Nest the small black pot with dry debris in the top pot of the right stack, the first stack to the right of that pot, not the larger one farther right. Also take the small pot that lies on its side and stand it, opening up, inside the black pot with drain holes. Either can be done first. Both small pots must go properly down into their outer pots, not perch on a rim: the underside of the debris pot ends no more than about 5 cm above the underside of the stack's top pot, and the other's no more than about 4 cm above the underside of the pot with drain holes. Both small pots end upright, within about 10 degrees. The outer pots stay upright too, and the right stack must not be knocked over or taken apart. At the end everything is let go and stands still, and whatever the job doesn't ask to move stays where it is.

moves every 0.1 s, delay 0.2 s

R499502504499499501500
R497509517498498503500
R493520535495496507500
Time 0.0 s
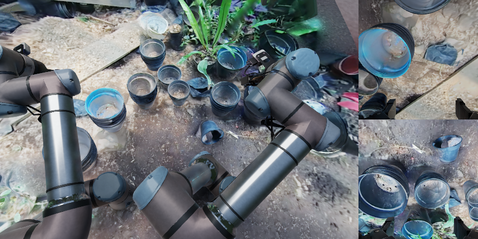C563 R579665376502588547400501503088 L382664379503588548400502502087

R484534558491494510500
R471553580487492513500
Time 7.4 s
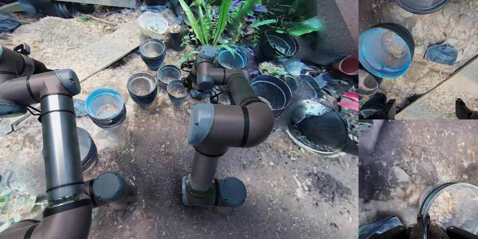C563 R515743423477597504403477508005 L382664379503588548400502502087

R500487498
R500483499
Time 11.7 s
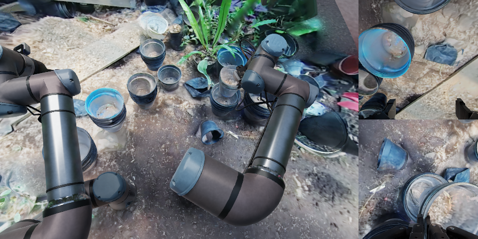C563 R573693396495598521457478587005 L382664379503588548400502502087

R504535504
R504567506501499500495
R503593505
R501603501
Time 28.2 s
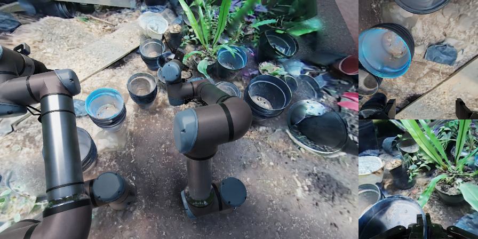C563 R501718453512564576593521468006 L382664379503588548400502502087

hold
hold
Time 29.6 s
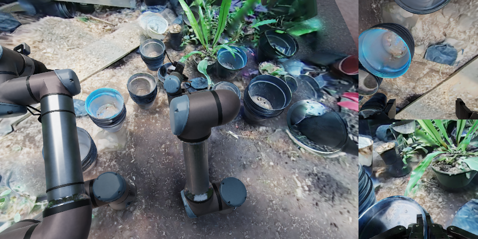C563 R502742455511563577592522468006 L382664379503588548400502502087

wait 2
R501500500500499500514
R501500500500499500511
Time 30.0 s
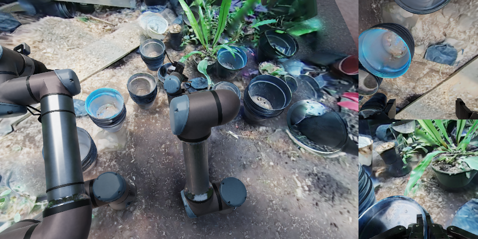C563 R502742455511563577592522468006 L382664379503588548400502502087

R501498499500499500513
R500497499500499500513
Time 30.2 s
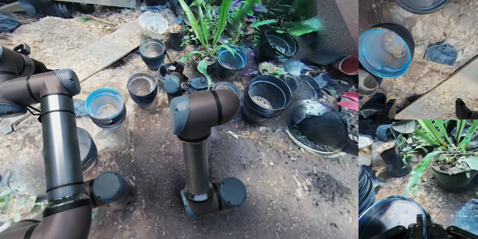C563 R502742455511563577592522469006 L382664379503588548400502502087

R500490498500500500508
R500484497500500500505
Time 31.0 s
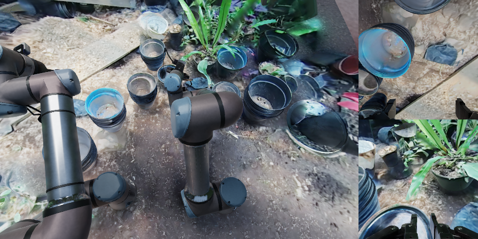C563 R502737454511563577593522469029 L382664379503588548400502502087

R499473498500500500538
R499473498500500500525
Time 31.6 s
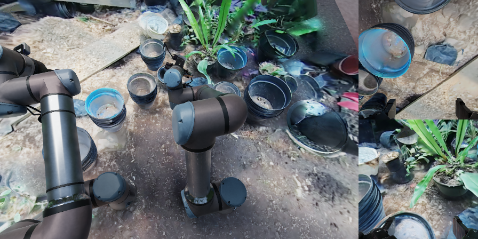C563 R502728454511564576593521469087 L382664379503588548400502502087

R499495500
R499497500
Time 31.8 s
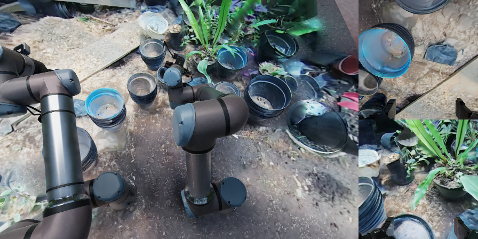C563 R502726454511563577593521469088 L382664379503588548400502502087

R499497500
R499497500
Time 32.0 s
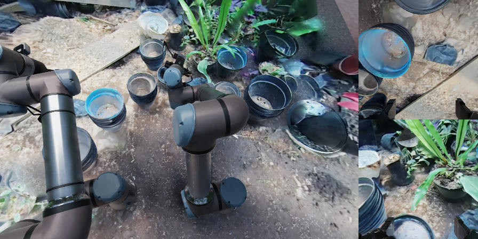C563 R502726454511563577593522469088 L382664379503588548400502502087

R499497500
R499498500
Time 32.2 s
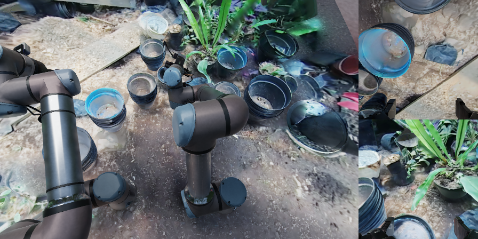C563 R502726454511563577593522469088 L382664379503588548400502502087

R499498500
hold
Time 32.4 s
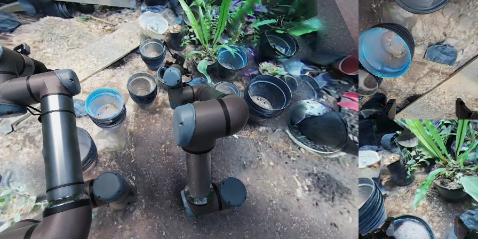C563 R502726454511563577593522469088 L382664379503588548400502502087

hold
hold
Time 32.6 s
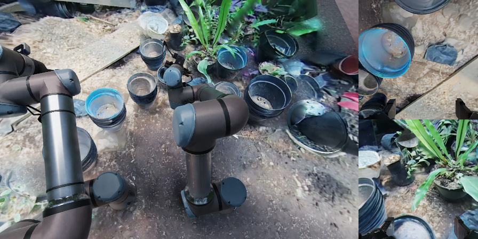C563 R502726454511563577593522469088 L382664379503588548400502502087

hold
hold
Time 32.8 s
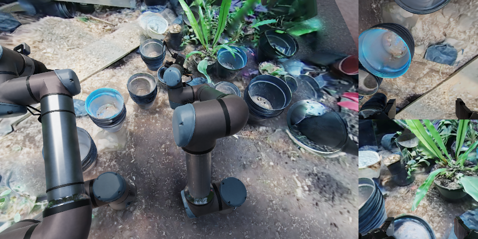C563 R502726454511563577593522469088 L382664379503588548400502502087

hold
hold
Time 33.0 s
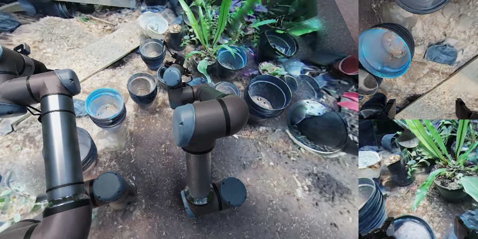C563 R502725454511563577593522469088 L382664379503588548400502502087

done
